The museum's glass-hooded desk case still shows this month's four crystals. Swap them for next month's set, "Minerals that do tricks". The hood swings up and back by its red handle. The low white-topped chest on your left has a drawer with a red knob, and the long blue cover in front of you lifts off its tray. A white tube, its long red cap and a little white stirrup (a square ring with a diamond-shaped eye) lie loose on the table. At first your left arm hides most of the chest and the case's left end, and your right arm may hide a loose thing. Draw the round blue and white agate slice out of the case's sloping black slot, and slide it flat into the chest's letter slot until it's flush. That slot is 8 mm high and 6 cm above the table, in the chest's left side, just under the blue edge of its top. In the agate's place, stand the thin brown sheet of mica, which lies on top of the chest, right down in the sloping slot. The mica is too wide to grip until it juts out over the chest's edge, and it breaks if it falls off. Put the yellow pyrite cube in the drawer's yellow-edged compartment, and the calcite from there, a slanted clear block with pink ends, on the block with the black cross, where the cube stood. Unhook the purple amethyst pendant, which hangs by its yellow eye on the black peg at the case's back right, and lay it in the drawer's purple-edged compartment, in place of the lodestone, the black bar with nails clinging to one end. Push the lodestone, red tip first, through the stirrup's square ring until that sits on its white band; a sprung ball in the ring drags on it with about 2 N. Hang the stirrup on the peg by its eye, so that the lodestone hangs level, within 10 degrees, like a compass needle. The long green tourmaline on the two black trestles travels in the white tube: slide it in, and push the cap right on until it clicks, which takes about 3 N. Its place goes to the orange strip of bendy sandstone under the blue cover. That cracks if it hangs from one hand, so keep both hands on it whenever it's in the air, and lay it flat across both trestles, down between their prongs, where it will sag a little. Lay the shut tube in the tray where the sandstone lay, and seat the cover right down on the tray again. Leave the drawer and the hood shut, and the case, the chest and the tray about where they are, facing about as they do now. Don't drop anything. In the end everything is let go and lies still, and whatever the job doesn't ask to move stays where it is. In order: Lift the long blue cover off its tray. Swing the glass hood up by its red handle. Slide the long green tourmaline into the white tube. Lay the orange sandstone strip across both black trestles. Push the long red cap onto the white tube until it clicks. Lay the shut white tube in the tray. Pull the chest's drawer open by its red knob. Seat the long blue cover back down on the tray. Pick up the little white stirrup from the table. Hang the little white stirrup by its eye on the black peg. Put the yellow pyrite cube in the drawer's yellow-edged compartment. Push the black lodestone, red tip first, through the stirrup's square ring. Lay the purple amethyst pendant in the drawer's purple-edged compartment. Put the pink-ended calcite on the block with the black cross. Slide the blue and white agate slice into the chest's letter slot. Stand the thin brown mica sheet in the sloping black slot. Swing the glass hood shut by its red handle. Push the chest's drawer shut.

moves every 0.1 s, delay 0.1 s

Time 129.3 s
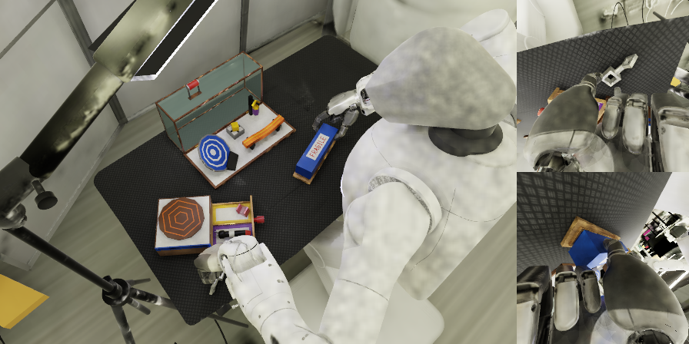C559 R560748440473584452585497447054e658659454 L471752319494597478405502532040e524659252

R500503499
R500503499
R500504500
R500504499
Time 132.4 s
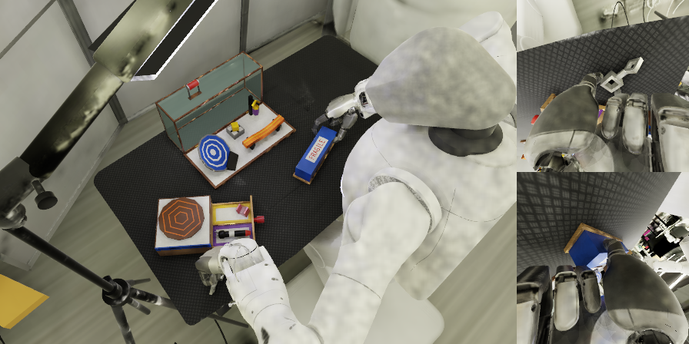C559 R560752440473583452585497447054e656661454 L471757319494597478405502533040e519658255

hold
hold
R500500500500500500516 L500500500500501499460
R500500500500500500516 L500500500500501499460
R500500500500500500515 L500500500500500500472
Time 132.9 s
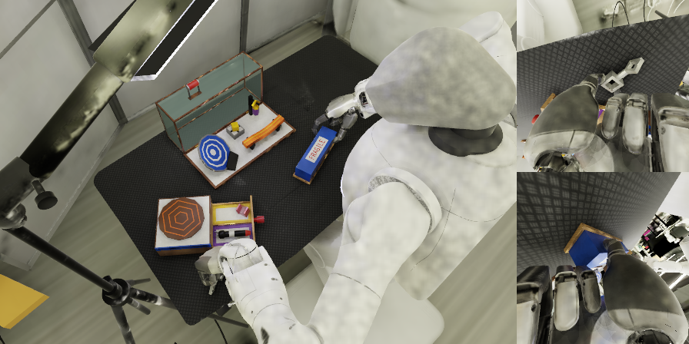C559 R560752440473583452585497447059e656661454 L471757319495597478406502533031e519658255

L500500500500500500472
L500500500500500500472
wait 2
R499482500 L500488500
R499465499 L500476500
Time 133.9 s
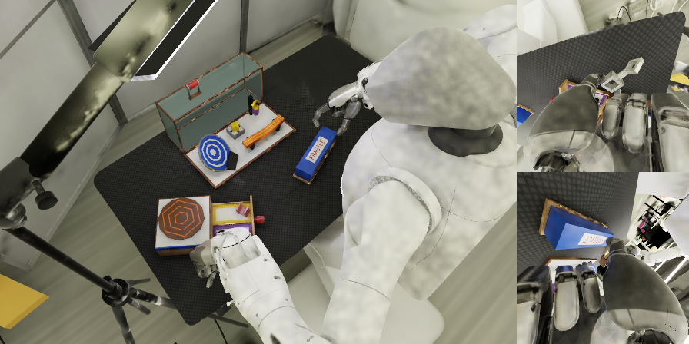C559 R559733435475577441582485445066e662655453 L471742322503597477408511537031e524657252

R497477491492503497500 L501478506499503493490e494491503
R500495498 L501496501
hold
hold
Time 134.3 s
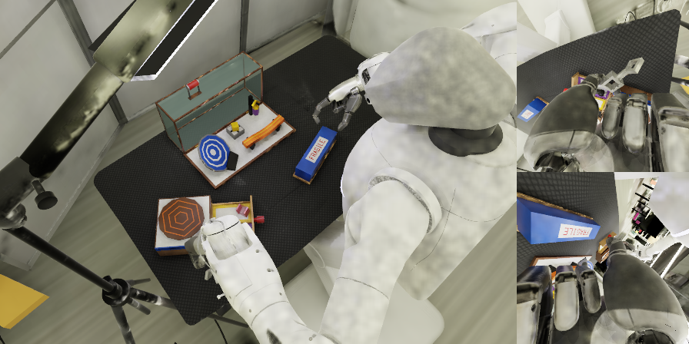C559 R557725432475572435579476444066e664653452 L472734324510597476410519540031e523654253

hold
L501500502501500499490e498499501
L504501507501502495490e492496504
L508501515501504490490e483492510
L514501524503506486490e475489515
L520500533504508482490e470489521
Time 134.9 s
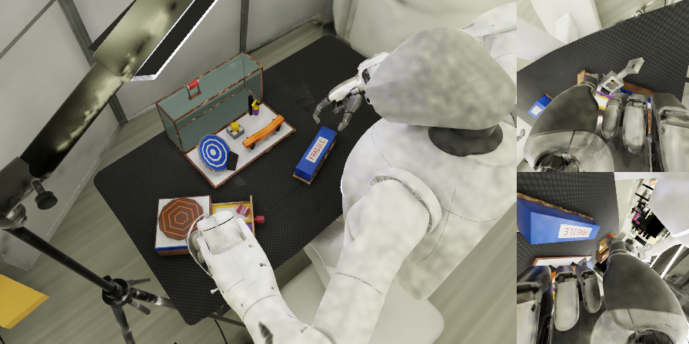C559 R557725432475572435579476444066e664653452 L474734328520595478415528544031e518652256

L527497542505509478490e466491528
L536494551508509474490e464494534
L545490559510509471490e464499539
L552485565511509468490e466506544
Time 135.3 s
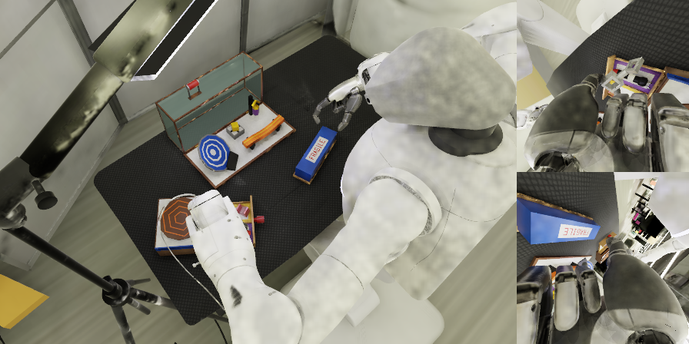C559 R557725432475572435579476444066e664653452 L488732348550585483435550558031e504649268

L557479567512508466490e469512547
L558471568513507465490e475517548
L557464565514506463490e480523547
L553461558514505464490e487526544
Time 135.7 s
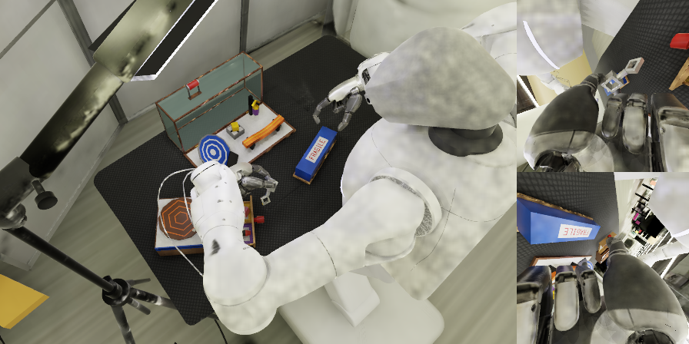C559 R557725432475572435579476444066e664653452 L511720377586551490473561574031e492655287

L545461550513503466490e492526540
L535462542511502470490e497525534
L524467533509500475490e500522527
L516476523507500481490e501517519
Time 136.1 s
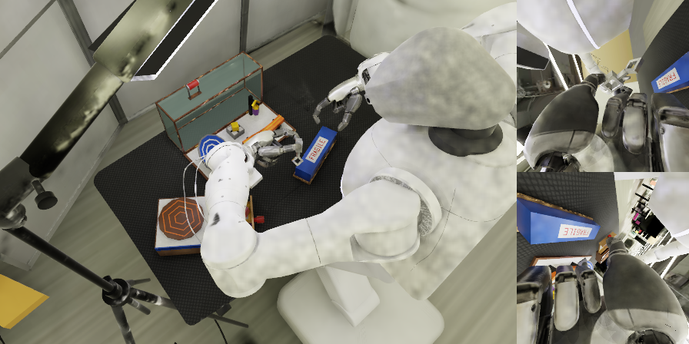C559 R557725432475572435579476444066e664653452 L529703398599506492503552586031e488665303

L509486513504500489490e501510512
L503495504501500496490e500503504
L500499501
hold
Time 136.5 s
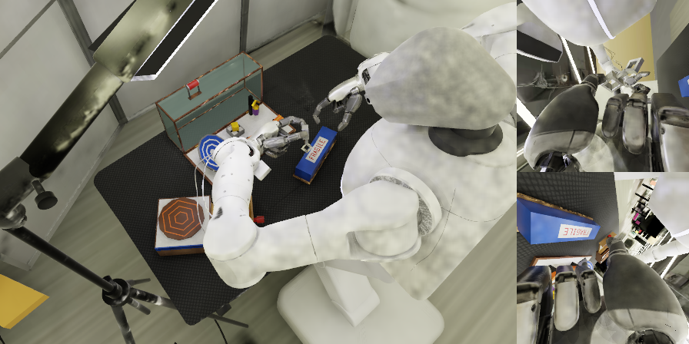C559 R557725432475572435579476444066e664653452 L532698403599493492510546588031e489669308

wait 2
R500501499499501499500e499501500
R499502496496501498500e497502501
R497503491491502497500e494505502
R496504486486502496500e491508503
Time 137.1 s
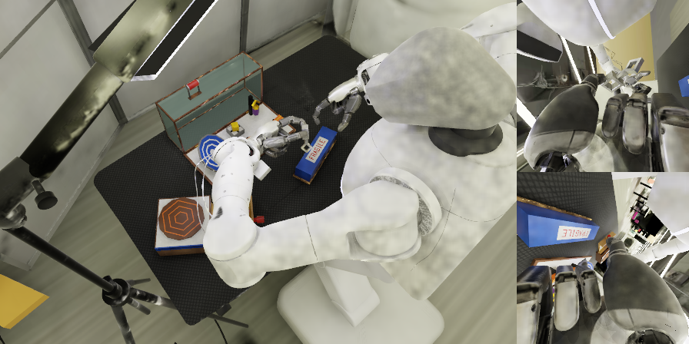C559 R557725431476569432578472444066e663654453 L532698403599493492510546588031e489669308

R495506482483503494500e489510503
R493505478480503493500e487513503
R492503475477503493500e486516503
R490500473474504493500e485518502
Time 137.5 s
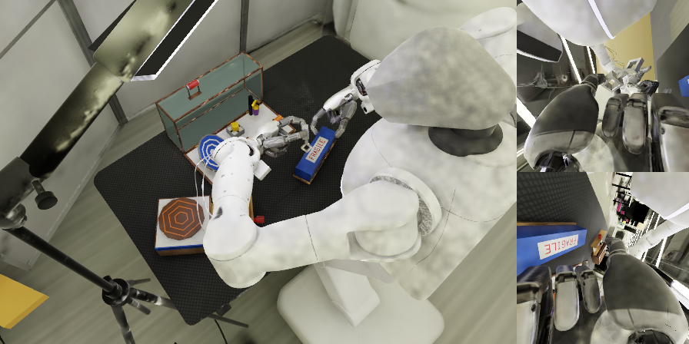C559 R554727421478546414571448454066e658660454 L532698403599493492510546588031e489669308

R488497472472504493500e485520501
R486495472470504493500e484523500
R485492473469504494500e485524498
R484489476468504495500e486525496
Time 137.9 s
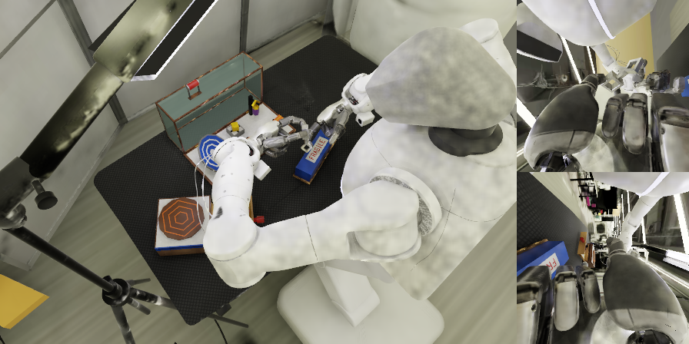C559 R549725411475512404564427475066e652667454 L532698403599493492510546588031e489669308

R483487481468505496500e487526494
R483486486469505496500e489526493
R483486490470505497500e490525492
R484487494472506498500e491523491
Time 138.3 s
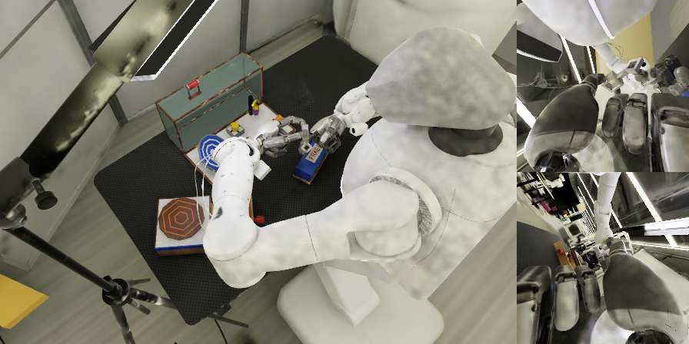C559 R541718403467468411559419508066e647678451 L532698403599493492510546588031e489669308

R487489498475505499500e493521491
R489491502478505500500e494518491
R491494503482504500500e496514493
R493496503487503500500e497511494
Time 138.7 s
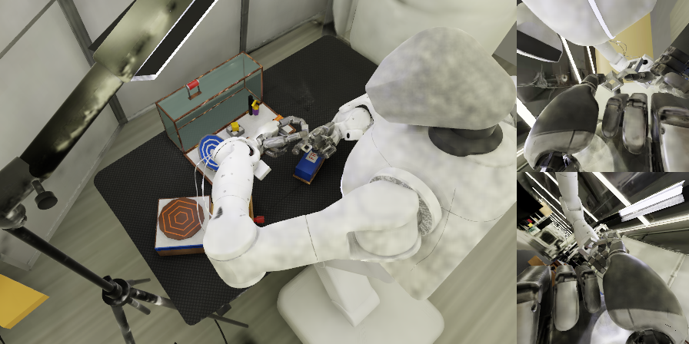C559 R536714403460440431559426531066e644686448 L532698403599493492510546588031e489669308

R496498501493502499500e499506497
Re500502499
hold
hold
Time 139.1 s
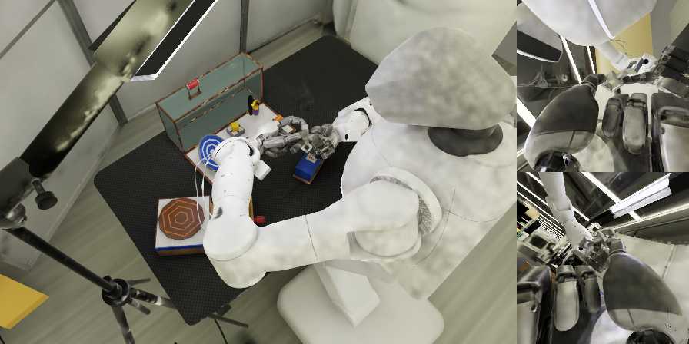C559 R534713404459434438560429536066e643689447 L532698403599493492510546588031e489669308

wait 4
R500499499500500500468
R500498498500500500468
R500499497500501500489
R500499497
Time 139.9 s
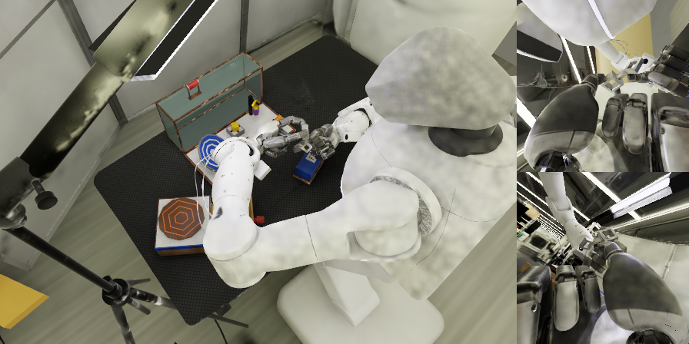C559 R534712403458434438560428536033e644689447 L532698403599493492510546588031e489669308

R500498497
R500498497
R500499498
R500499498
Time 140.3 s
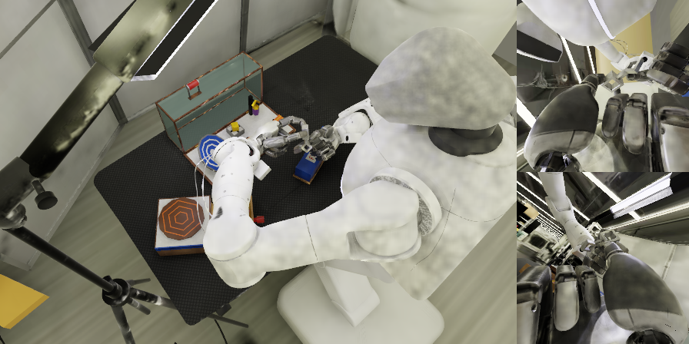C559 R534712402458434438560428536033e644689447 L532698403599493492510546588031e489669308

R500498497
R500498497
R499498497
R499498497
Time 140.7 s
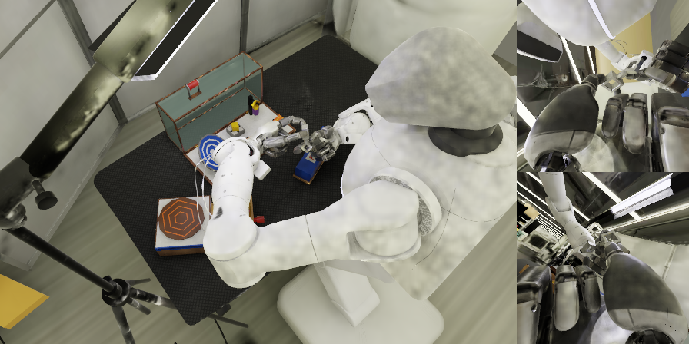C559 R534711401458434438560428536033e644689447 L532698403599493492510546588031e489669308

R500498497
R500498497
R499498497
R499498497
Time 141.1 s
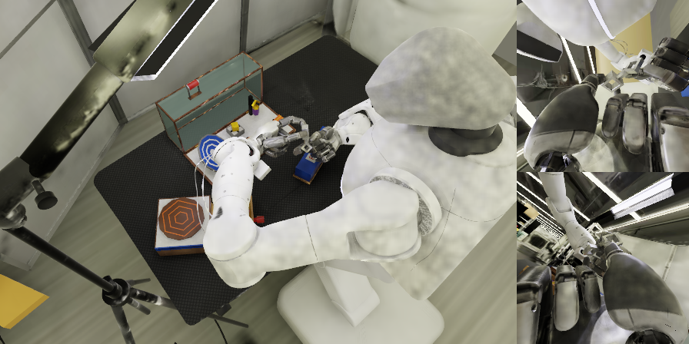C559 R534711399458434438560428536033e644689447 L532698403599493492510546588030e489669308

R500498497
R500498497
R499498497
R499498498
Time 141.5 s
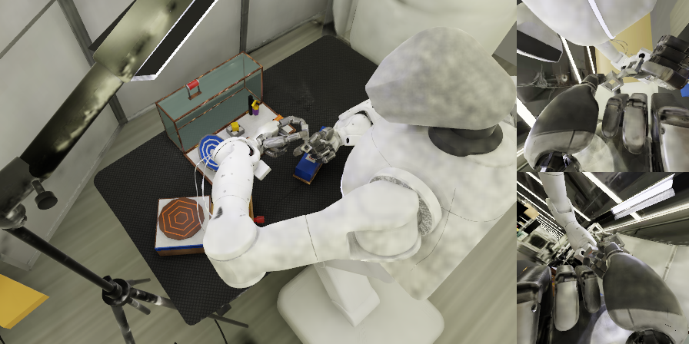C559 R534710398458434438560428536033e644689447 L532698403599493492510546588030e489669308

hold
hold
hold
hold
R501500500501500500466
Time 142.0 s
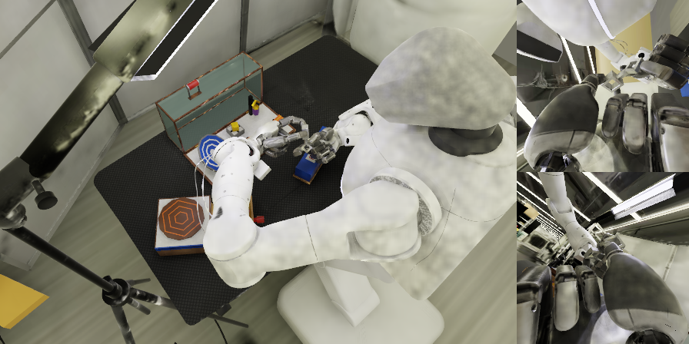C559 R534709398458434438560428536033e644689447 L532698403599493492510546588030e489669308

R501499500501500500466
R501499500500500500481
R501500500500500500481
R500500500500500500481
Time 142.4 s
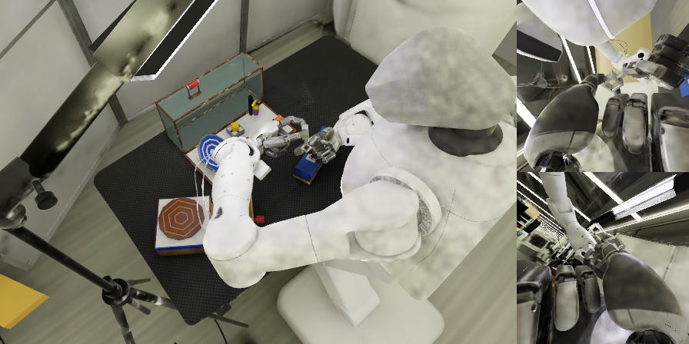C559 R534709398458434438560428535021e644689447 L532698403599493492510546588030e489669308

hold
L500500500500500500514
L500500500500500500514
L500500500500500500512
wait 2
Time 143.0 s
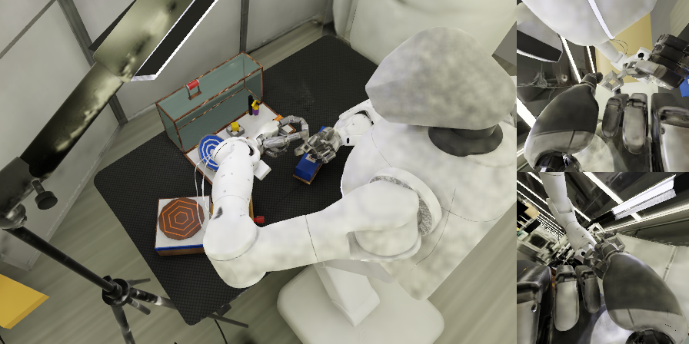C559 R534709398458434438560428535021e644689447 L532698403599493492510546588040e489669308

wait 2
L494499500
L489497500
L487496501
L486497501
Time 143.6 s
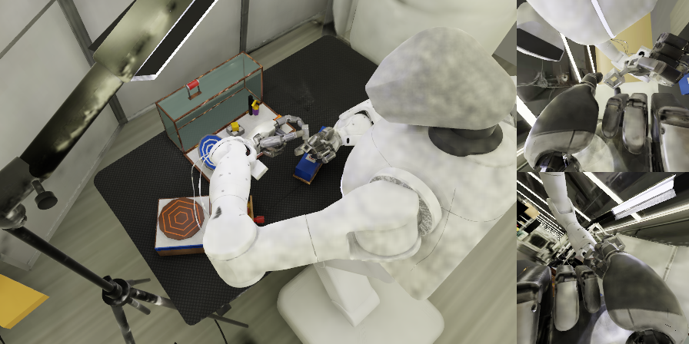C559 R534709398458434438560428535021e644689447 L529697403599493492510546588040e489668308

L491498501
L495482507500499506500
L495466513499499513500
L494458516499498516500
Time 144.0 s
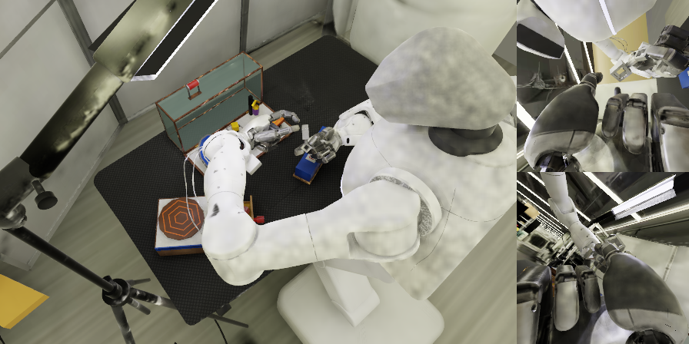C559 R534709398458434438560428535021e644689447 L525689406600502493505548588040e488664308

L496457517500498517500
L498475510500499510500
L499494502
hold
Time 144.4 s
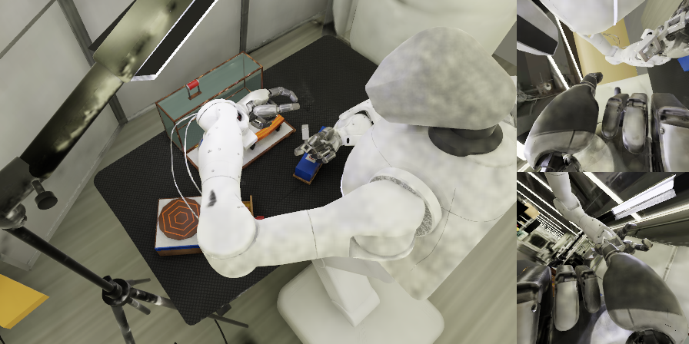C559 R534709398458434438560428535021e644689447 L524679410598517495496548587040e486658309

hold
L499504503500499501500e500501501
L495515510500497504500e500501506
L491531518499495509500e499502513
L487545525499494514500e499502520
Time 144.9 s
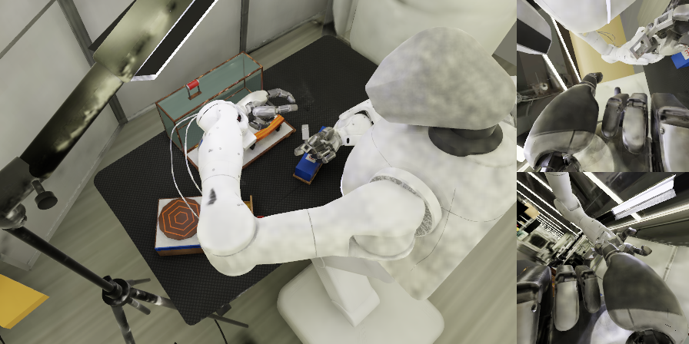C559 R534709398458434438560428535021e644689447 L522684413598522498491549587040e486658311

L482556530499493518500e500502526
L478562531500494522500e501502530
L473567530502496527500e503502533
L469567528503500531500e505501536
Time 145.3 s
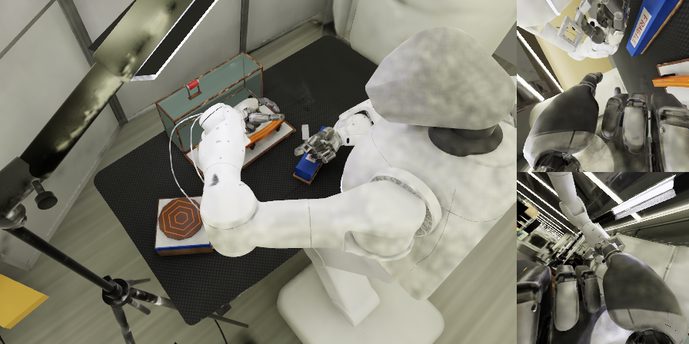C559 R534709398458434438560428535021e644689447 L511713428583555508465540585040e487659324

L466561525504503534500e507500537
L465553523506507536500e509499536
L464543521506512536500e511498536
L465532520506515535500e513497535
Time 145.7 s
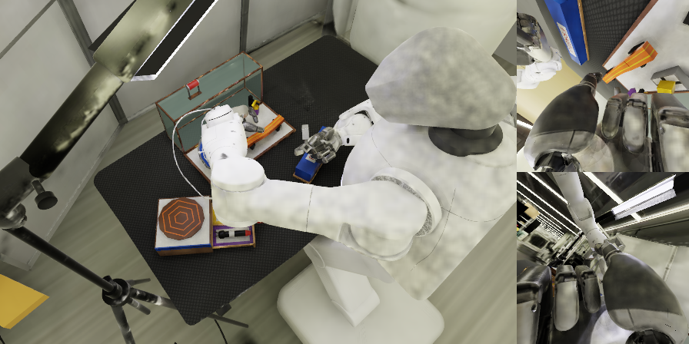C559 R534709398458434438560428535021e644689447 L496736436549587508459516590040e490659337

L468521520506517533500e513497531
L472512519505519530500e513497528
L478505517504519526500e512496523
L483500514503516521500e510496518
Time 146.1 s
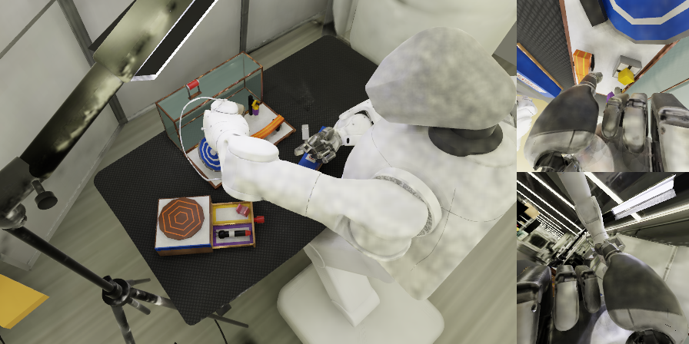C559 R534709398458434438560428535021e644689447 L482744444505600508482493598040e495658350

L488498511502512515500e508497513
L494498507501507509500e505498507
L499499502500503504500e501499502
hold
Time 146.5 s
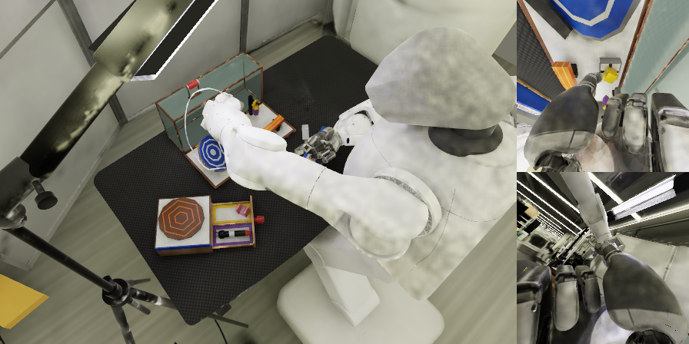C559 R534709398458434438560428535021e644689447 L477744448487599511499489599040e498657355

hold
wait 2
L499502500501498500500
L499503500501496500500
L499504499500495499500
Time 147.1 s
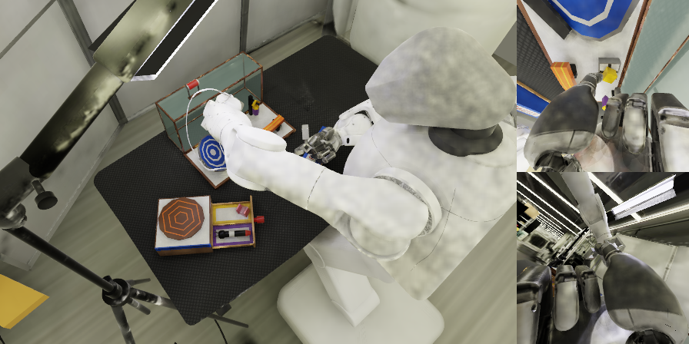C559 R534709398458434438560428535021e644689447 L477744448486598512497488599040e498657355

L500504499500495499500
L500504499500495500500
L500502499500497500500
L500502500
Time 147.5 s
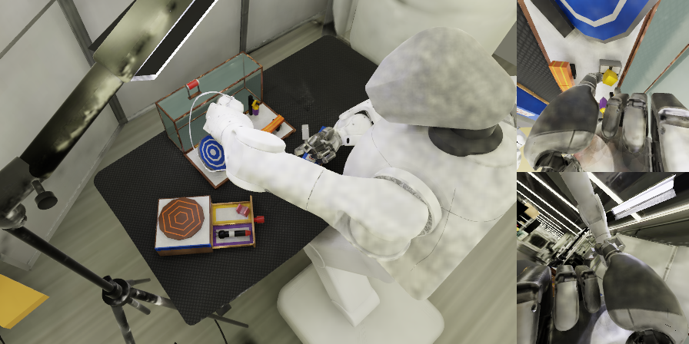C559 R534709398458434438560428535021e644689447 L477745448486598511490488599040e498657354

L500503500
L501504500
L501504500
L501504500
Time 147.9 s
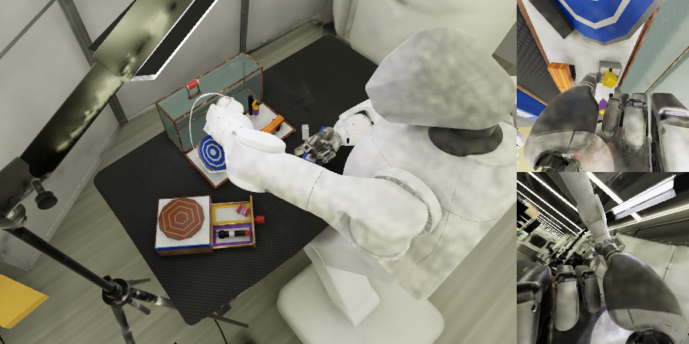C559 R534709398458434438560428535021e644689447 L476747447486598511490488599040e498658354

L500504500
L501504500
L501504500
L501503500
